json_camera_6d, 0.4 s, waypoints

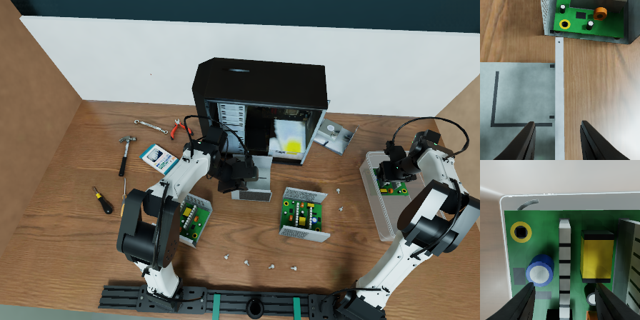R 527 61 901, 0 30 95, 100 1 0, 41. L 16 79 808, 64 43 64, -7 86 -50, 30. Camera 870, 0 -50 -87
{"right": {"position": [0.527, 0.061, 0.901], "rotation": [0.008, -0.953, 0.303, 1.000, 0.007, -0.003], "gripper": 0.041}, "left": {"position": [0.016, 0.079, 0.808], "rotation": [0.767, -0.277, -0.579, -0.068, 0.862, -0.503], "gripper": 0.030}}

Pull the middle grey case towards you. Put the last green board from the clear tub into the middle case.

{"right": {"position": [0.527, 0.061, 0.901], "rotation": [0.008, -0.953, 0.303, 1.000, 0.007, -0.002], "gripper": 0.035}, "left": {"position": [0.017, 0.083, 0.813], "rotation": [0.761, -0.274, -0.588, -0.073, 0.865, -0.497], "gripper": 0.030}}
